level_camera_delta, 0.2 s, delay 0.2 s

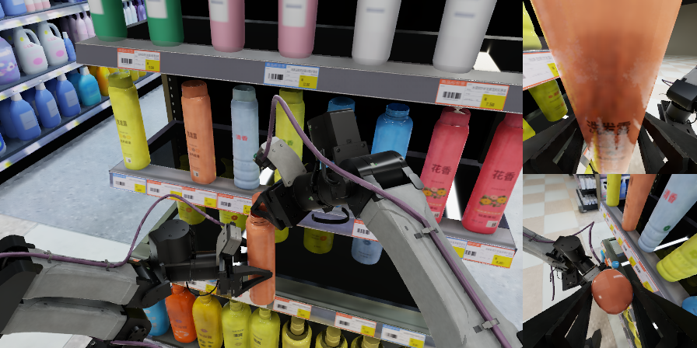R 10 396 519, -62 58 52, 63 -3 78, 48. L 5 558 529, 100 2 9, 9 -1 -100, 59. Camera 765, 0 55 84, 100 0 0

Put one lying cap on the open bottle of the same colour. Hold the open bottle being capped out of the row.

R493505507499501500457 L500500502500499501460
